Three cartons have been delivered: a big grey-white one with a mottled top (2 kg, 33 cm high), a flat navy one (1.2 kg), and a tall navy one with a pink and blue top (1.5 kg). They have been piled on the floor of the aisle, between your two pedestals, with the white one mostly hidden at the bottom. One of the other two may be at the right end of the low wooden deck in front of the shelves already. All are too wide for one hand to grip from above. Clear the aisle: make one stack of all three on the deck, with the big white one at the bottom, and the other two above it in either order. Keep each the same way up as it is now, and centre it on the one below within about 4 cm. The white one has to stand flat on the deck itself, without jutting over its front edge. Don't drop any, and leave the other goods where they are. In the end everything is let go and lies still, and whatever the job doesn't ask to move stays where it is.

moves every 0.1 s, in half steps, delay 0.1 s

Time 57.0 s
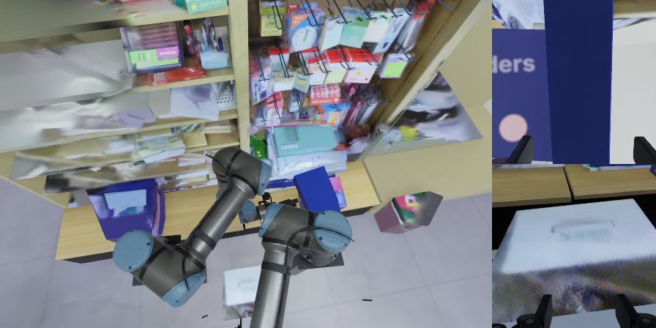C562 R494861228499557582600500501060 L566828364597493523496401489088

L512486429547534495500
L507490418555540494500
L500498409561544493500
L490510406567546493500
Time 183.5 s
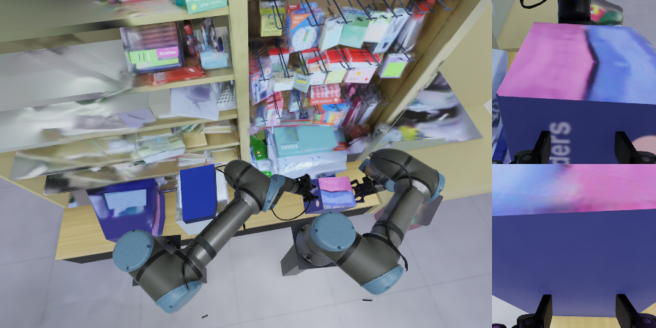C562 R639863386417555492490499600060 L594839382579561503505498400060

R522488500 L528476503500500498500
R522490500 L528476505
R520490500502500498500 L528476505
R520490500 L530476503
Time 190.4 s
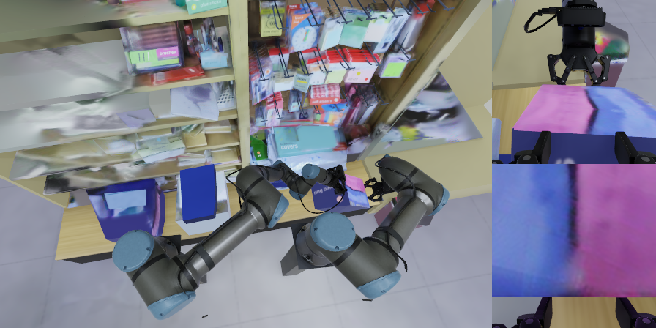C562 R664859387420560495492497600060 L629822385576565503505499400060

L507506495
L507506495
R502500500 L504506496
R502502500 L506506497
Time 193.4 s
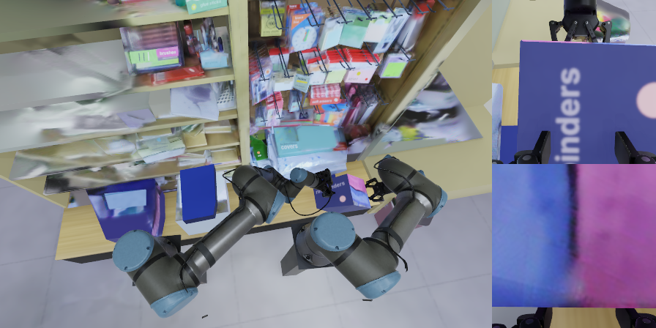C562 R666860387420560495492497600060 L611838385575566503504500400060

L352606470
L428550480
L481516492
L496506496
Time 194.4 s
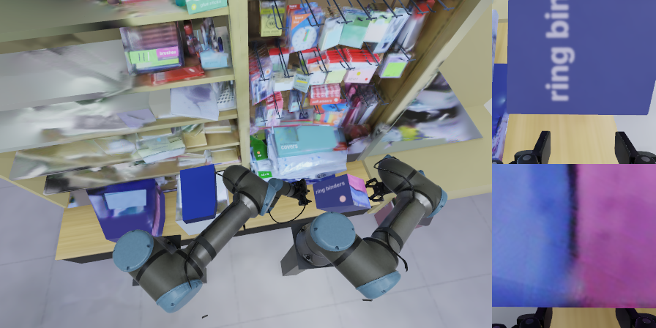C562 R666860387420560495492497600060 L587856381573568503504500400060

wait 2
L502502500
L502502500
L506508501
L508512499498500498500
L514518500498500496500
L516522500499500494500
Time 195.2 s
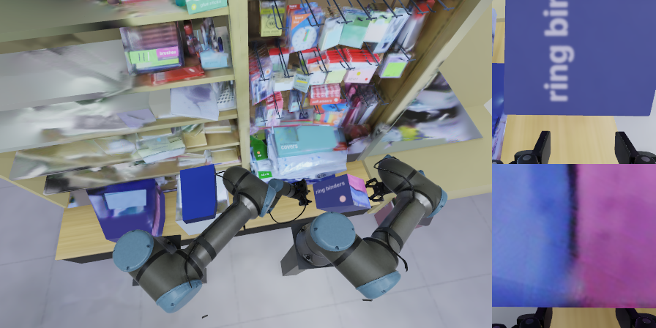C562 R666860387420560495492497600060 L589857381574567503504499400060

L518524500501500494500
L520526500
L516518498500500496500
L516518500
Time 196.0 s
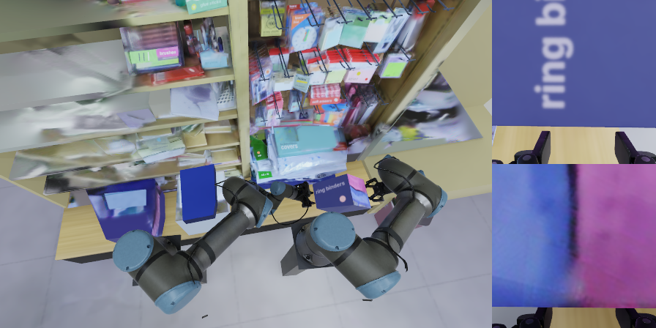C562 R666860387420560495492497600060 L595864381577564503504499400060

L514512500
L512506499
L508502499
L508498501
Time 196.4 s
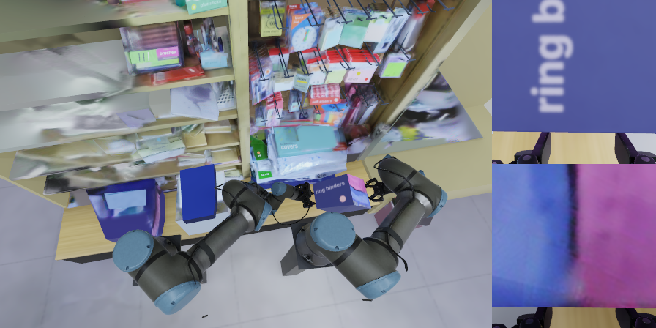C562 R666860387420560495492497600060 L597865381577563503504500400060

L506496501
L506496501
L506494501
R500498500 L506492503
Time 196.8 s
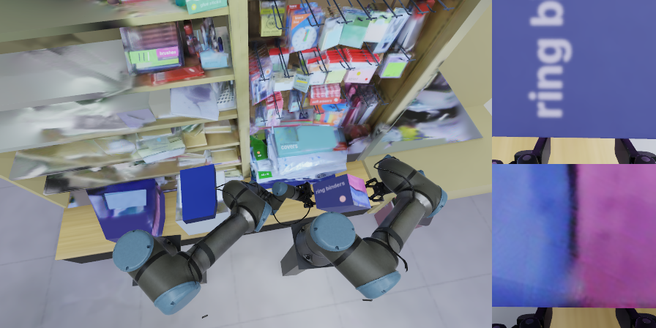C562 R666860387420560495492497600060 L598865381577564503504499400060

R500496500 L506488505
R500494500 L504488502
R502490502 L504486502
R504486504 L504484504
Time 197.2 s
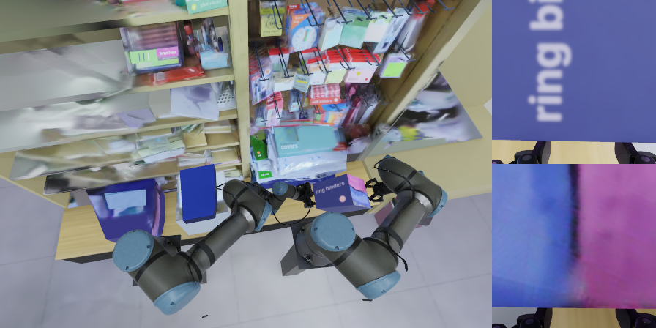C562 R665860386420560495492497600060 L598865381577564503505499400060

R504484504 L506482505500500496500
R504482504 L505480507
R504480504500500498500 L505480507
R502480502 L505482507
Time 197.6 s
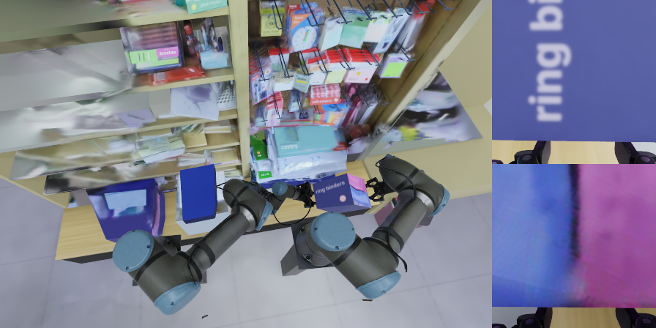C562 R665858386420560495492497600060 L598863381578563503505499400060

R504480504500500496500 L505480507502500496500
R502482504 L505480507
R502482504 L505478507
R504482504 L507480507
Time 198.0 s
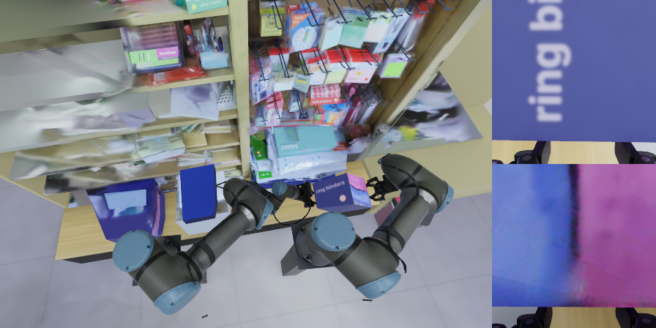C562 R665855386421561495491497600060 L598862381578562503505499400060

R504484504 L507480507500502496500
R502486504 L505484507
R502490502 L505486507
R502494504 L505490507
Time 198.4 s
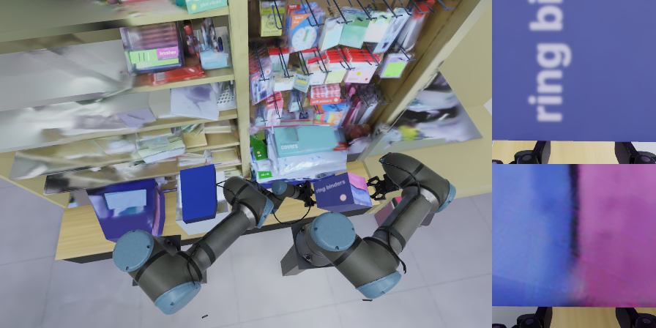C562 R665853386421561495491497600060 L598860381579562502504498400060

R502496504 L505490507
R502496504 L505490507
L506490505
L506490505
L504490504
L504490504
L506492505
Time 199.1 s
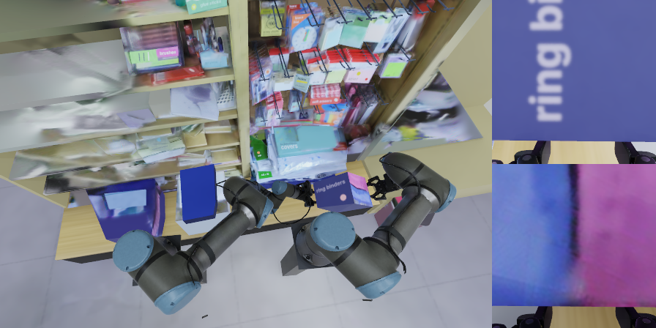C562 R666853386421561495491497600060 L598860381579562502504499400060

L506492505
L506492505
L504494502
L504494502
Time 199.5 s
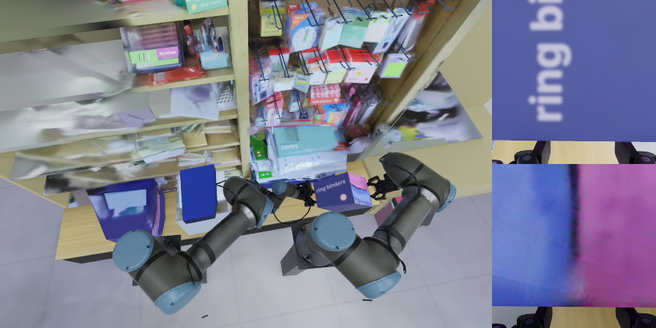C562 R666853387421562495491497600060 L598860381579562502504499400060

L504494502
L504494502
L504494502
L504494502
L504494502
L504494502
L504494502
L504494502
R498496500500500498500 L502492502
R498492500 L502490502
R496488500 L500486502
R498486502 L502480504
R496484500 L500478504
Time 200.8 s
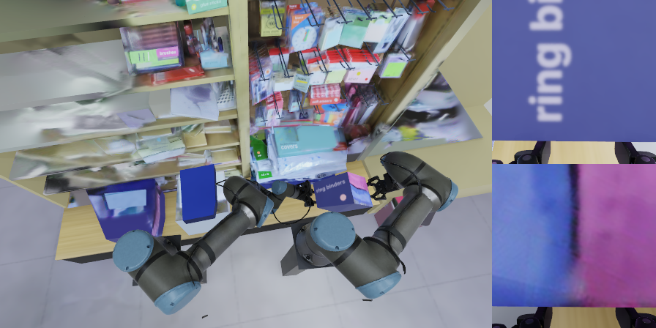C562 R665852386422562495492497600060 L598859381579562502504499400060

R496480498 L500476504
R494476497 L498474502
R492474495500502500500 L498470502502502496500
R490472495 L496466504
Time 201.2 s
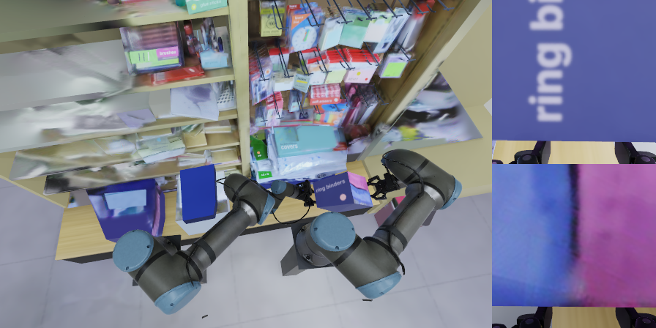C562 R664849385422562495492497600060 L597856380579562502504499400060

R490468495 L494464503
R494476497 L498472504
R494476497500502498500 L498472504
R492474497 L496470504500502498500
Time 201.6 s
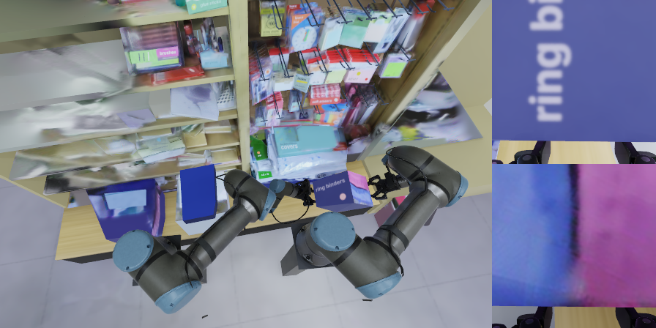C562 R663845384422562496492497600060 L595852380579561502503499400060

R492474497 L496470504
R492476499 L498472504
R492474497 L496472502
R492474499500502500500 L496470504
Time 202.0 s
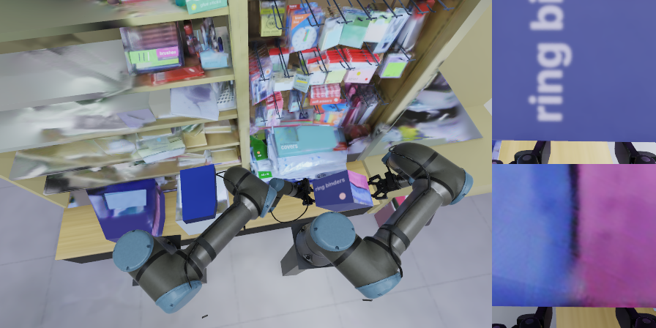C562 R661841383422563496493497600060 L594849379580561501502499400060

R492474497 L495468506500502496500
R490472497 L494468503
R490472497 L496470504
R492472499500502500500 L496470504
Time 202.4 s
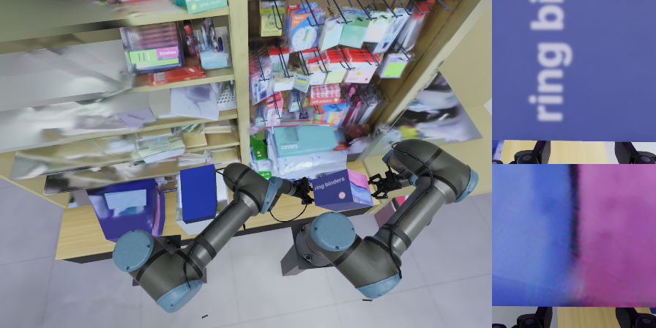C562 R660836382422563497494497600060 L592844379580560500501498400060

R490472499 L493468505
R490470497 L494466503502502498500
R490470497500502498500 L494466503
R488470499 L494468503
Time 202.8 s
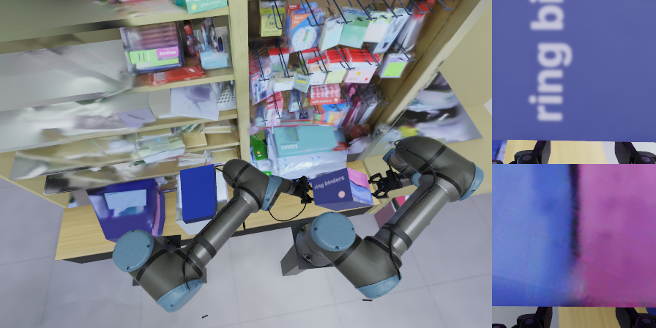C562 R658832381422563498495497600060 L590840379580560500501498400060

R488468499 L492466503500502498500
R488468499 L491466505
R488468499 L491466505500502496500
R488468499500502500500 L491466505
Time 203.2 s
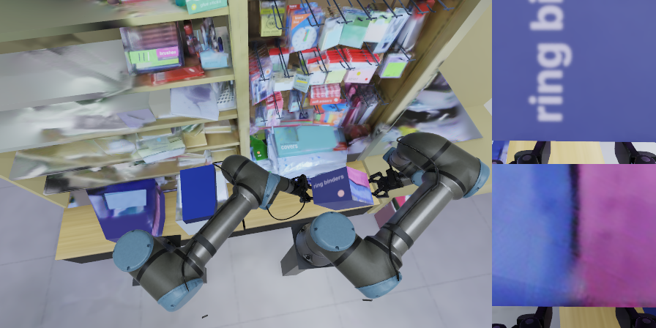C562 R656826381423564498496498600060 L588835378581559499500498400060

R492478501 L495474506
R492478501 L495474506
R490476501 L493472505502502498500
R486468498500502498500 L489466505
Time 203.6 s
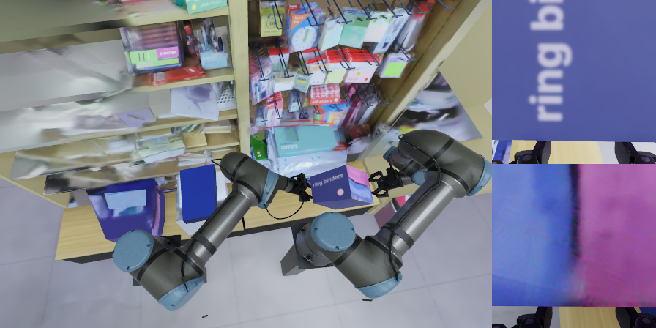C562 R654822380423564499497498600060 L587832379581559498499498400060

R490476501 L493472505
R490476501 L493472505500502498500
R488474503 L493470505
R486466500 L489466505
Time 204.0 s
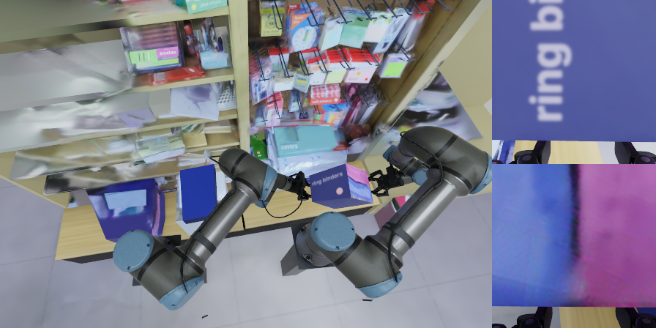C562 R652818380423564500497498600060 L585828379581558498498498400060

R488472501 L493472505
R488474501 L491472507500502496500
R486474502500502500500 L491470507
R483470504 L487466509
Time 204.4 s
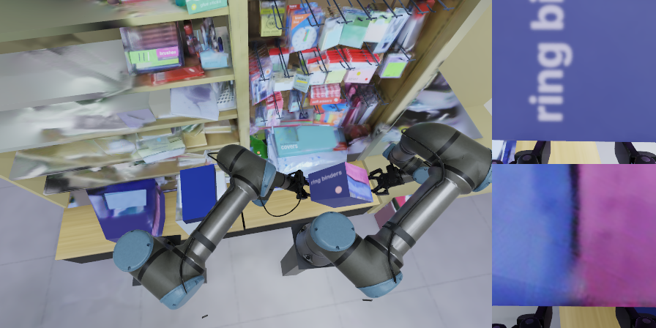C562 R650813380423564500498498600060 L582824379582558497497498400060

R485472504 L491470507
R485472504 L489470509
R486470502 L489468509502502498500
R483468504500502500500 L487466511
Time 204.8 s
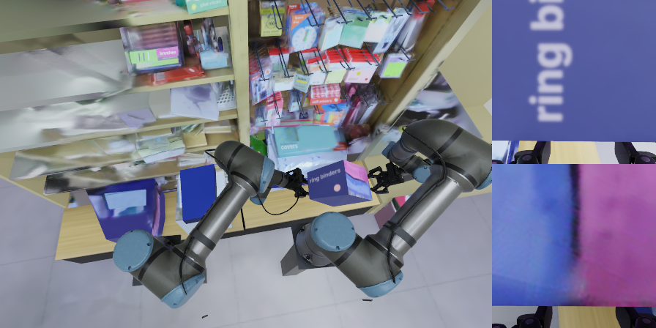C562 R647809380423564500498498600060 L580819380582557496497498400060

R485472504 L489470509
R483472506 L487472509500500498500
R483472506 L487470509
R481470508 L485468510500502496500
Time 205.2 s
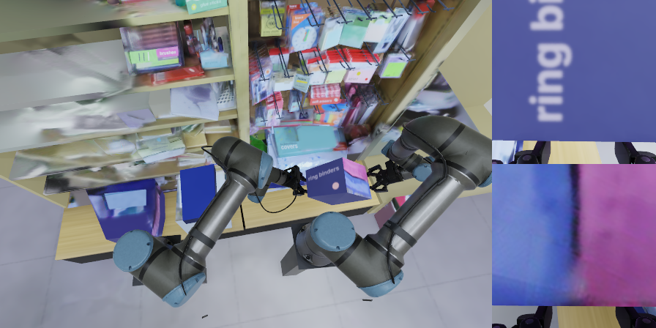C562 R644804381424564501499498600060 L577815381582557496496498400060

R483472506500502498500 L487470511
R481472508 L487472511
R481472508 L487472511
R481472510 L485470512
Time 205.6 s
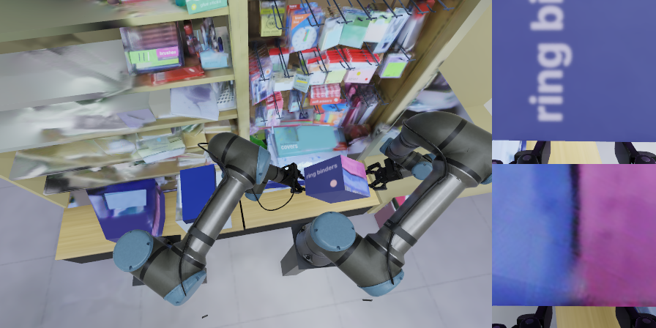C562 R641799382424565501500498600060 L574811382583556496496498400060

R481474508 L485472510500502496500
R481474510 L485472512
R479474510 L485474512
R479474512500502498500 L482472514
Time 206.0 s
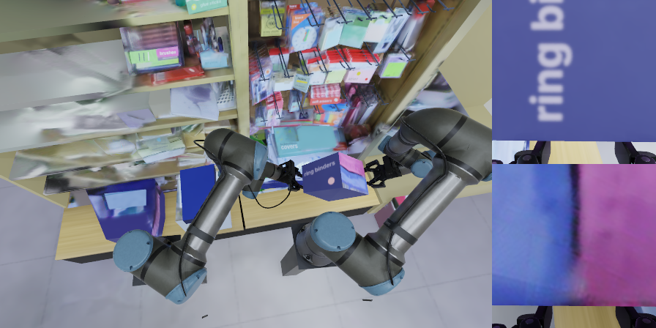C562 R638795383424565501500498600060 L571807384583555495495498400060

R481476510 L485474512
R481476512 L485474512
R479476512 L485476512500500496500
R476474513 L480476514
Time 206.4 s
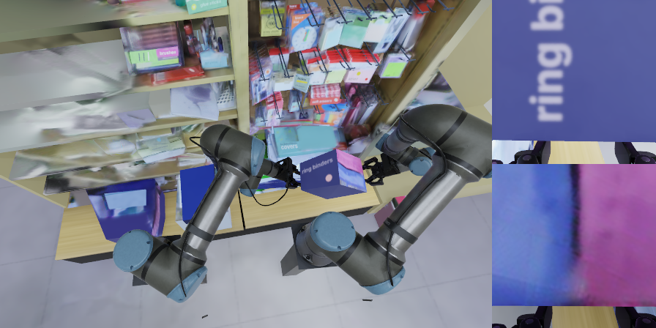C562 R634791385425566502501498600060 L568803386583555495495498400060

R479476512500500498500 L483476512
R479476512 L482476514
R479478512 L483478512
R477476512 L480478514500502496500
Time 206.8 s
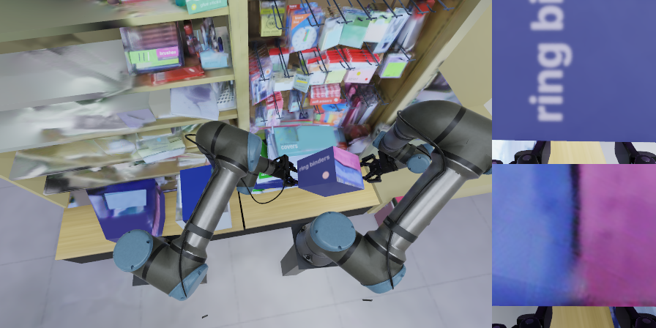C562 R630787386425567502501498600060 L564800387584554495495498400060

R477478512500500498500 L483478512
R477478512 L481478512
R477478512 L481478510
R477476510500500498500 L481476510
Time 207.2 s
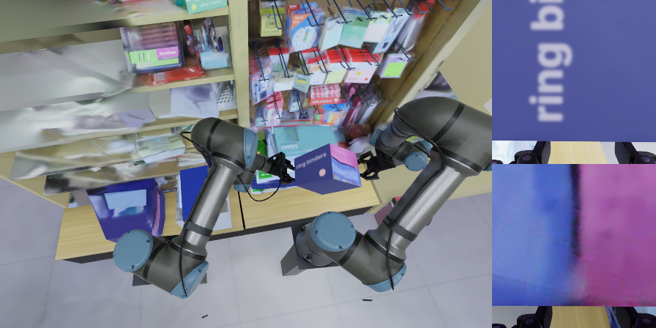C562 R626783388426567502501498600060 L560797389585553494495498400060

R477476510 L481478510500500496500
R485484506 L489484507
R487488507 L489486507
R487488505 L489486505
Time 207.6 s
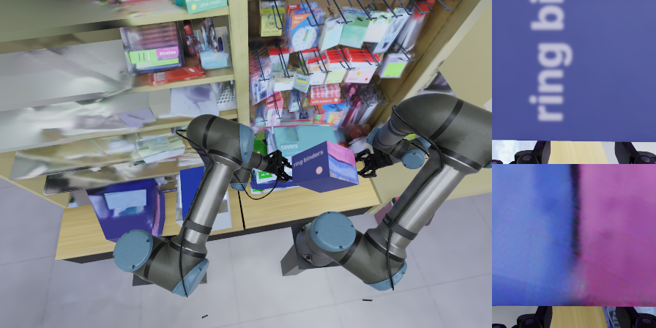C562 R623780389427568502501498600060 L557794391585552494495498400060

R481484506500500498500 L487484507
R483484506 L489486507
R485484506 L489486505500500496500
R487488505 L491486505
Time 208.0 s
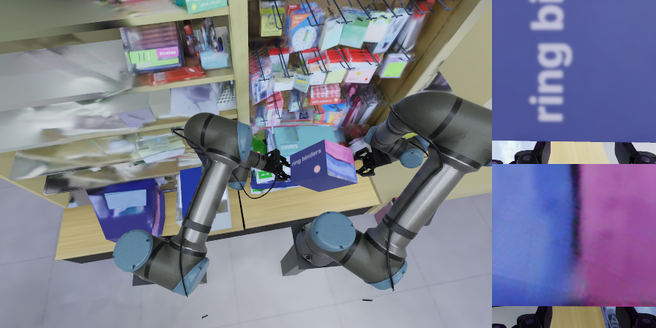C562 R620778390427569502501498600060 L554793391585552494495498400060

R487488505 L492486503
R490488503 L492490503
R490488503500500498500 L492488503
R492490503 L494490503
